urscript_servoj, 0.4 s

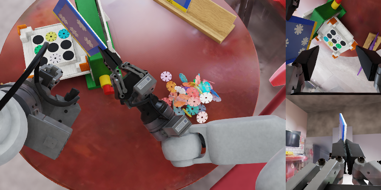R joints -64 39 -16 112 2 40 56, 455 -197 320, 85 9 52, 11 -99 -2, 5. L joints -52 -58 68 -118 -5 15 58, 436 -61 347, 43 -38 -82, -21 84 -50, 59. Camera 93 -8 971, 31 -26 -91, -65 -76 0
servoj([-1.1252, 0.6854, -0.2840, 1.9507, 0.0428, 0.6926, 0.9855]) # right
rq_move(242) # right
servoj([-0.9087, -1.0071, 1.1794, -2.0667, -0.0853, 0.2615, 1.0172]) # left
rq_move(102) # left

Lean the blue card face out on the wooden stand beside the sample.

servoj([-1.3637, 0.5588, 0.0835, 2.0546, 0.5418, 0.8141, 0.7140]) # right
rq_move(255) # right
servoj([-0.9072, -1.0059, 1.1792, -2.0690, -0.0833, 0.2623, 1.0172]) # left
rq_move(100) # left
